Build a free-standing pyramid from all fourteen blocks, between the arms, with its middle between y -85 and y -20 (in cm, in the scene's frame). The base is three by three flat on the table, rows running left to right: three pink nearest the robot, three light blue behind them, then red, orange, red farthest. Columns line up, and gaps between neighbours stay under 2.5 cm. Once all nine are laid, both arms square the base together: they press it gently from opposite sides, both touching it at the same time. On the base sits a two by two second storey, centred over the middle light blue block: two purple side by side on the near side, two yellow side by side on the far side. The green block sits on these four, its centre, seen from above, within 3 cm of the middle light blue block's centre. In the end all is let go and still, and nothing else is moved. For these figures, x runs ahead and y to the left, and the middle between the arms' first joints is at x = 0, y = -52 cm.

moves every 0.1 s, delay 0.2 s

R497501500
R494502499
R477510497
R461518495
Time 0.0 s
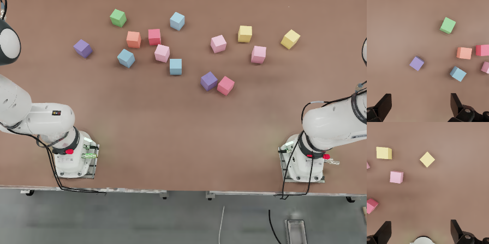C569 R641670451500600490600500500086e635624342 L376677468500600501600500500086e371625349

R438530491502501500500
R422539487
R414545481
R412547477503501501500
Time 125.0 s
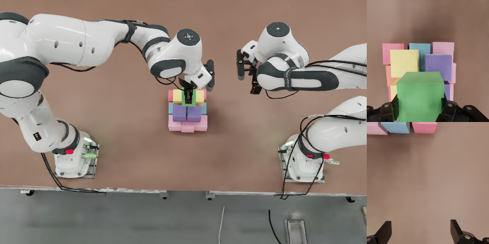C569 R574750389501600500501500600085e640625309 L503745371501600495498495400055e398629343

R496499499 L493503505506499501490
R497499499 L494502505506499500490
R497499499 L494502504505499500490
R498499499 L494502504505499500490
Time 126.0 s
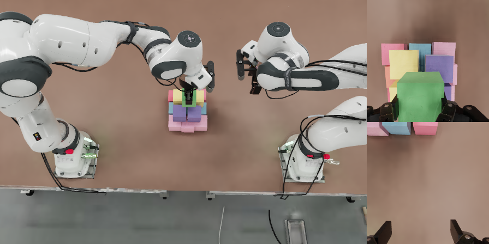C569 R574750389500600500501500600085e640625309 L503746371500600495499495400055e399629343

L495501501503500500490
L496499500
L497497500
L497496501
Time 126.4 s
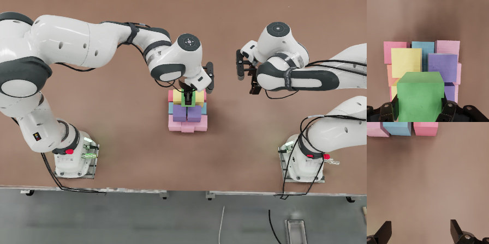C569 R573750389500600500501500600085e640625309 L503748372499600498499498400055e399629343

L497496501
L497496501
L497496501
L497496501
L497496501
L497497500
L497498500
L498499499
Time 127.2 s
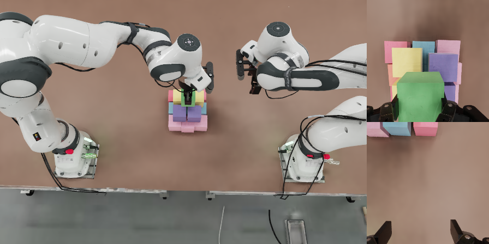C569 R573750389500600500501500600085e640625309 L503747372500600499499499400055e399629343

hold
hold
hold
hold
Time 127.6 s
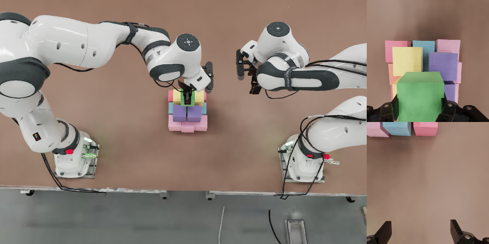C569 R573750389500600500501500600085e640625309 L502747372500600499499499400055e398629343

L501504500
L503507499500502500490
L504512499
L505516499
L505517500
L506518501
L506516502
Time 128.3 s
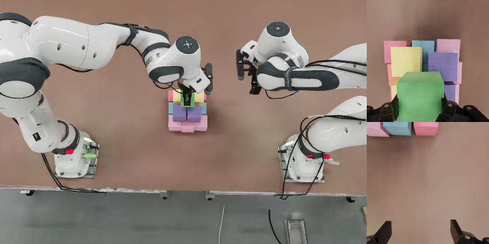C569 R573750389500600500501500600085e640625309 L502749372500600500498500400055e398629342

L506514502
L506511501
L506509501
L506507501499500500514
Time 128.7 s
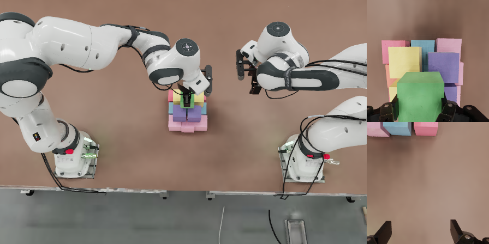C569 R573750389500600500501500600085e640625309 L502751372500600500498500400055e399629343

L506507501499500500514
L506506501499500500514
L506505501499500500507
L503497500
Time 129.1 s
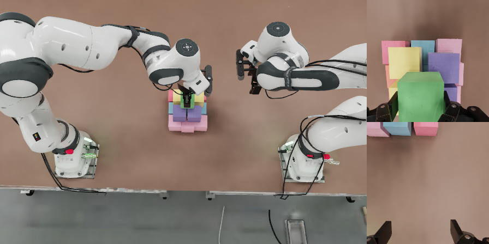C569 R573750389500600500501500600085e640625309 L502751372500600500498500400065e399629343

L500488499
L500461499
L499435499
L491426500
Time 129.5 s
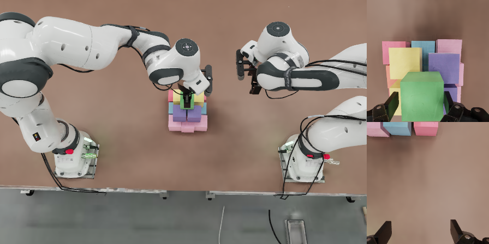C569 R573750389500600500501500600085e640625309 L502751372501600500498500400069e399629343

L484428499
L464453500497500501517
L448477501496500501517
L433495502495501500517
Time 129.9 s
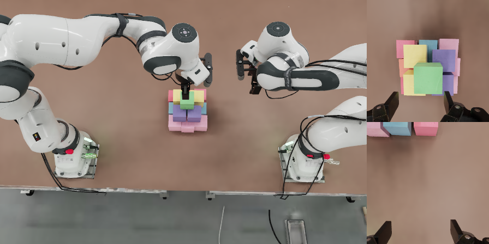C569 R573750389500600500501500600085e640625309 L500733374501600504499504400069e391626339

L422503502494501500500
L424503500495500499500
L431499499495500498500
L453497495496501497500
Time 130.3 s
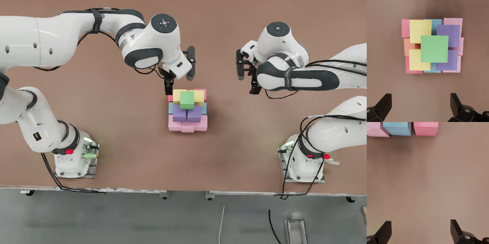C569 R573750389500600500501500600085e640625309 L481728378498600504500504400086e377624332

L471497493496501497500
L488498492496502497500
L498499493496502498500
L503499495496502498500
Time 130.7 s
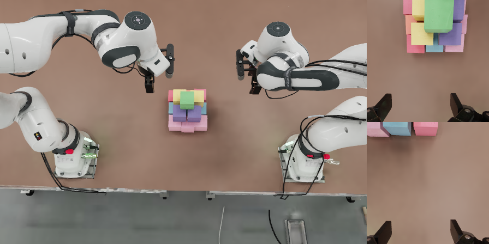C569 R573750389500600500501500600085e640625309 L466728379498600503501503400086e365624326

L505499496496502498500
L506499496496501498500
L506499496496501498500
L506499496496501498500
L506499496496501498500
L506499496496501498500
L505498497497502498500
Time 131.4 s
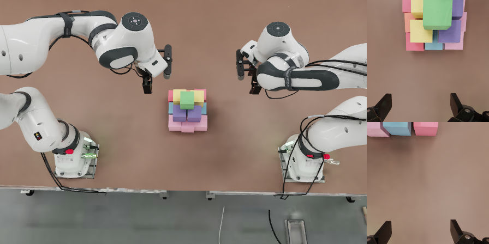C569 R573750389500600500501500600085e640625309 L464728378498600503500503400086e363624325

L504498499
L504498499
L504498499
L503498499
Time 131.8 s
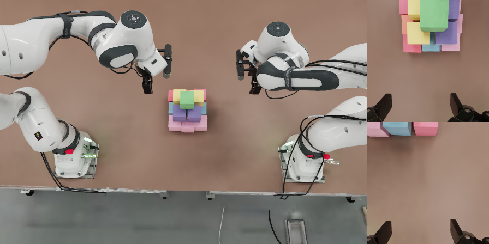C569 R573750389500600500501500600085e640625309 L465728378500600500499500400086e363624324

L503498499
L503498499
L503498499
L503498499
L503498500
L502498500
L502499501
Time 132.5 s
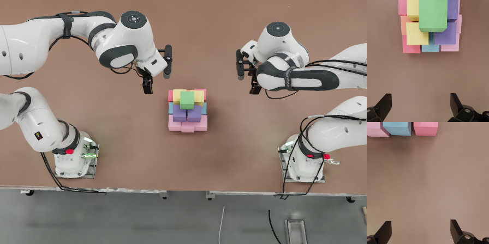C569 R573750389500600500501500600085e640625309 L465728377500600500499500400086e363624324

hold
hold
hold
hold
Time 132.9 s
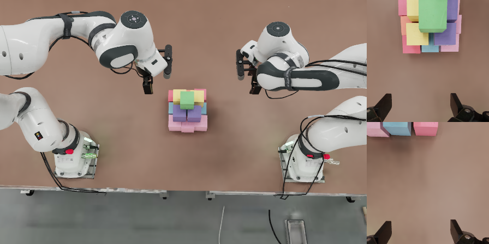C569 R573750389500600500501500600085e640625309 L465728377500600500499500400086e364624324

hold
hold
hold
hold
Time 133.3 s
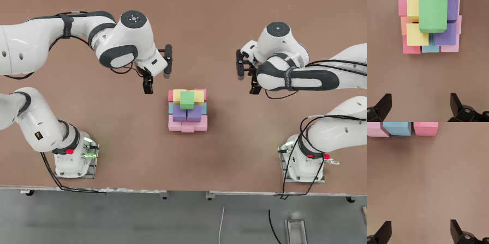C569 R573750389500600500501500600085e640625309 L466728377500600500499500400086e364624324

hold
hold
hold
hold
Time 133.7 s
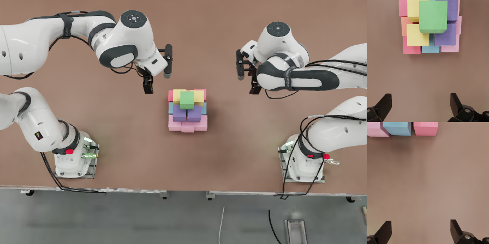C569 R573750389500600500501500600085e640625309 L466727377501600500499500400086e364624324

done
